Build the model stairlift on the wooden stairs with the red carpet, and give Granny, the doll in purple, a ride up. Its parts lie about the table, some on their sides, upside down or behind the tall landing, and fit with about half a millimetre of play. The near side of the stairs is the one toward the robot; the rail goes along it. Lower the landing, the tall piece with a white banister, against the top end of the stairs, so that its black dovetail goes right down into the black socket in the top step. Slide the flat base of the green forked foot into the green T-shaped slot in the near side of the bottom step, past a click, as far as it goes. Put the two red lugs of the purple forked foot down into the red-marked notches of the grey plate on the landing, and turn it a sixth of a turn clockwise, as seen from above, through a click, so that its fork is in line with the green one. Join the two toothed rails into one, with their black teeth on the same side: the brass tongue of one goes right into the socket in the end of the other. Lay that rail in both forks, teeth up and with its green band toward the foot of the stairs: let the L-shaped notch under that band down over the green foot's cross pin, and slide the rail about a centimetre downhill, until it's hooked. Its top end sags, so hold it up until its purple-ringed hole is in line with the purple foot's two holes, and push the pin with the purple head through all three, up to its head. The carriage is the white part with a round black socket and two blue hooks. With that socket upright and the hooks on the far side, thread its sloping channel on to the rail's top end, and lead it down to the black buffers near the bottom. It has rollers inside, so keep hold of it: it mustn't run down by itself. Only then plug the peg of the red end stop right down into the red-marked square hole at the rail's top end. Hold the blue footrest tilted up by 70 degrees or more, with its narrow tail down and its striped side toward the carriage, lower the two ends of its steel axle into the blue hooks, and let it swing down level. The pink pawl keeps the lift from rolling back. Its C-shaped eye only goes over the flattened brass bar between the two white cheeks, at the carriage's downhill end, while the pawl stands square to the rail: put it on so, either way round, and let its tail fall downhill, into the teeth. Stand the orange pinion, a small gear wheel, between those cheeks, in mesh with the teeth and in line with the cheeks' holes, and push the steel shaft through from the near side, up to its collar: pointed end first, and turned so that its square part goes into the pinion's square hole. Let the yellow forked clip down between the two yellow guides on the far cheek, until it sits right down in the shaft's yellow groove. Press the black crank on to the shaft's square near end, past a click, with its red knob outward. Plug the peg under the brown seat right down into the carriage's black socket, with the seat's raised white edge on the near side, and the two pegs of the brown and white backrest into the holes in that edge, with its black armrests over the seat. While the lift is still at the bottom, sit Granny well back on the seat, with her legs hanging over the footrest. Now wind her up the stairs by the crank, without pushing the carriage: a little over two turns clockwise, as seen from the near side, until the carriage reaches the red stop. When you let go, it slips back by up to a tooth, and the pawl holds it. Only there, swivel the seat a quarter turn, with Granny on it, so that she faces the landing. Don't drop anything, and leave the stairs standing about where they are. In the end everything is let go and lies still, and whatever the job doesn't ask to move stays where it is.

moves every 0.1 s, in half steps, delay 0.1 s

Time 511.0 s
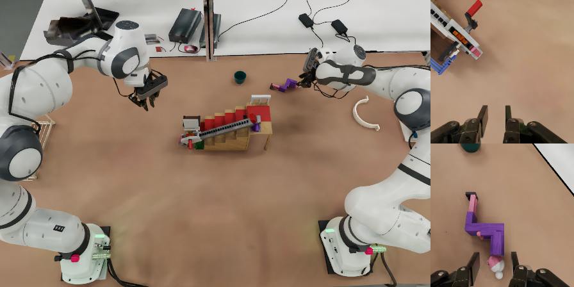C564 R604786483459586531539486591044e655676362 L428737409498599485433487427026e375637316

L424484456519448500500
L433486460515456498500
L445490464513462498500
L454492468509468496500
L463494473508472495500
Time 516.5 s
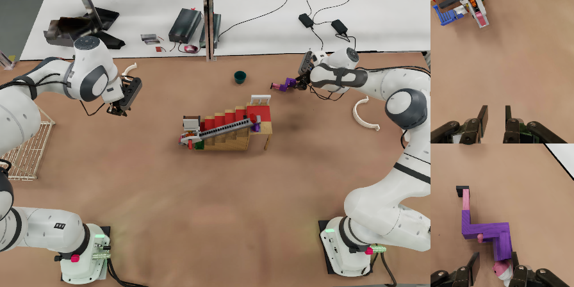C564 R601792484461587530540486591044e652680365 L410733402501600499464500407026e371631292

R481544519
R481544516
R482544515
R483544513
R481542512
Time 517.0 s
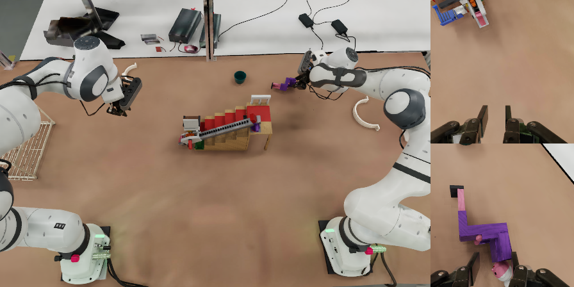C564 R601792485461586531540486591044e651681366 L410733402501600499464500407026e371631292

R482542510
R482542510
R482542510
R482542510
R482542510500500504460
R482542510500500504460
R482542510500500504460
R480548502497498505472
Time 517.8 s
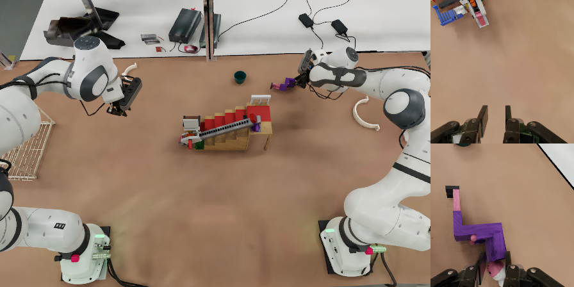C564 R601791487461586533541484590020e651681366 L410733402501600499464500407026e371631292

R479552499497498505480
R479552499497498505480
R479552499497498505480
R479552499497498505490
R479552499497498505490
R479552499497498505490
R479552499
R479552499497498505490
R479552499497498505490
R479552499
R479552499497498505490
R479552499497498505490
R479552499
R479552499
R479552499
R479546499497498505490 L510488506501498494500
R479540499497498505490 L518476513501496487500
R479532499497498505490 L536478526500492472500
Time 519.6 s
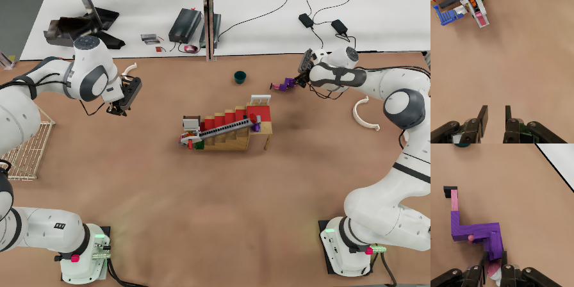C564 R601791487461586533540484590020e651681366 L410732402501600500464500407026e371631292

R479522499497498505490 L551486536497488458500
R479512499497498505490 L555498540496488449500
R479500499 L555510548497488444500
R480488497 L552520553497486444500
R484476500 L551528554495486446500
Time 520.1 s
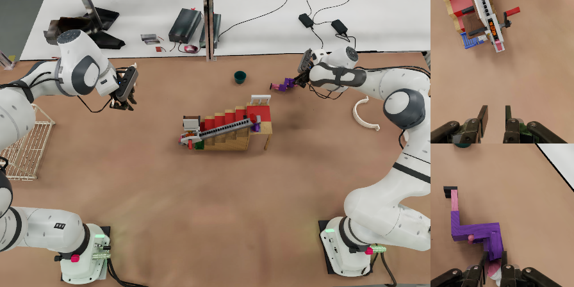C564 R600791486460586532540485590020e651680366 L418727406526597499472507404026e370631293

R485454502497500505490 L549532553494486445500
R487434502496504507490 L548532552493486446500
R479416496493510512490 L542530551493486449500
R473404491490516517490 L538528553494486452500
R475418487490516520490 L529524548495488462500
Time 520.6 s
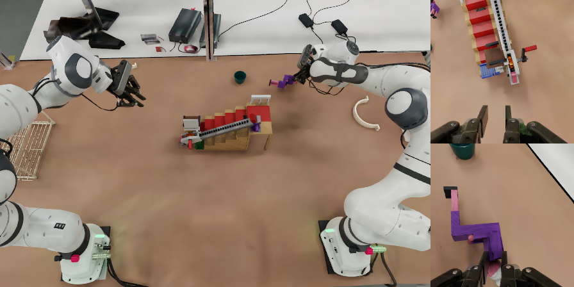C564 R598783487460586531543488589020e650677364 L427729411556583498481510402026e369632300

R472418481489518522490 L525524548494488464500
R471418475485522524490 L526520546494488464500
R469418474484522526490 L524518545491490464500
R466412475482524526490 L526520546491490462500
R466406475481526528490 L527520549490490459500
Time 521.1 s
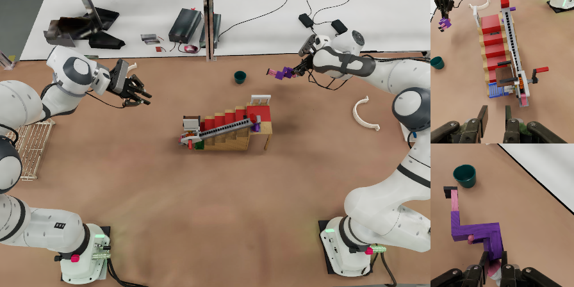C564 R592767484455584529557502582020e649668359 L433731415574567499489510401026e368634308

R470416480483522525490 L522520548491490462500
R470414480482524526490 L525524551489490460500
R469412479481526528490 L529524553488490458500
R473426483483522525490 L525522548491492464500
R473420483482524526490 L527526552491492462500
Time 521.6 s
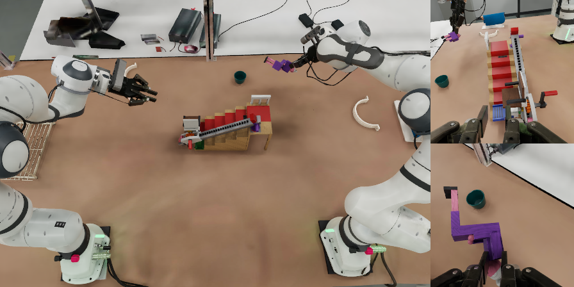C564 R587753481450582527567518572020e648662354 L439731419587550498494506400026e368636316

R471414482479526527490 L532526555489490456500
R478428487484522523490 L527524549490492463500
R476420485481524524490 L537530551490492463500
R472412485478526529490 L549530553489492460500
R478430489483520525490 L541526548491492469500
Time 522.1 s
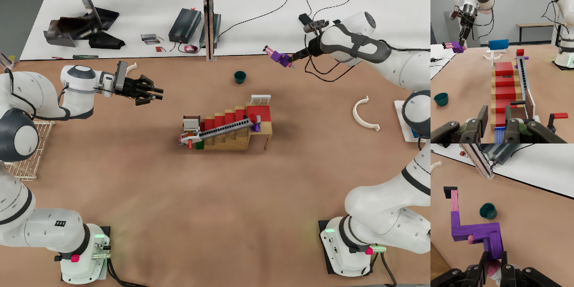C564 R583741478445580525575534557020e647657350 L445732423596529497496501400026e367641327

R477422488482522526490 L548532541494492480500
R474416489478526529490 L554534535496492488500
R463408484472528530490 L542526530498492492500
R458402481470530531490 L526526527498492496500
R448406478469530532490 L508526529498492499500
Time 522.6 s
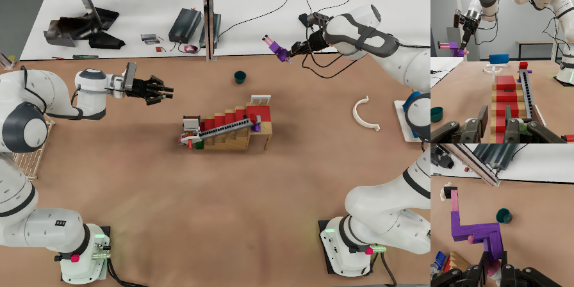C564 R576728473438576521577553534020e645652346 L455733425598519495496499400026e368646334

R442410476469530532490 L500528531498490499500
R435424472469530532490e482478475 L498530529498490499500
R432440470467530531490e481478477 L500530528498490499500
R427456465466530529490 L500528523498492499500
R424468463466528529490 L501520514
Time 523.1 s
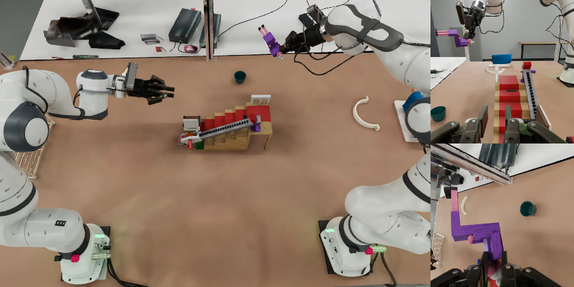C564 R565718467431570518572569508020e641648342 L455735427598519498498499400026e368646336

R421476461465528528490 L502510508
R421480464465528528490 L502500504
R421482468466530526490 L502494501
R422482471466530526490 L501492498
R420482470466530526490 L500496496
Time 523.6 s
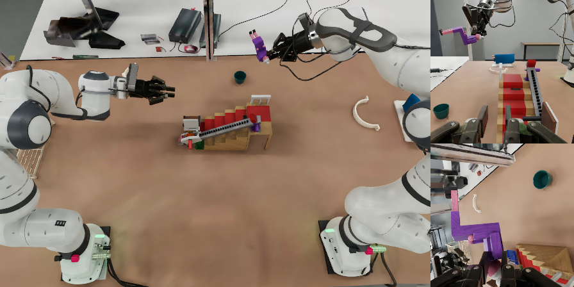C564 R550716458424564513560577477020e637645339 L455737429598518500500498400026e369648338

R420480470464528525490 L499498495
R420480470464528525490 L499498495
R419478472462528524490 L499498495
R419478472462528524490 L498498496
R417476471462526524490 L498498496
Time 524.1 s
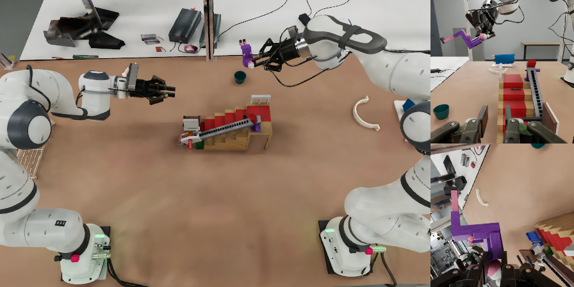C564 R534717448418556509543572445020e634644338 L456737429598518500500498400026e369648338

R415476470460526523490 L499498495
R415476470460524523490 L499498495
R415476470460524523490 L499498495
R413476470460524523490 L499498495
R437478485472518518490 L499498495
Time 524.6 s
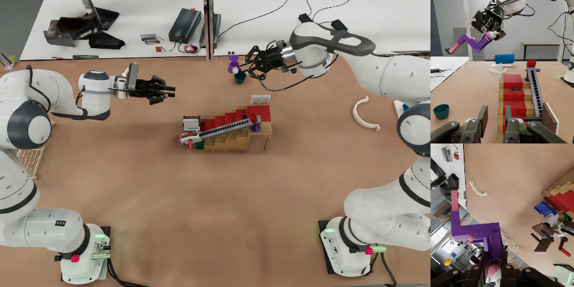C564 R518716439413549505527556422020e630644338 L456737429598518500500498400026e369648338

R436478487472518518490 L498498496
R429476485467518520490e484508511 L498498496
R441476492474516519490e487508513
R430478488472514518490
R427480486470516519490
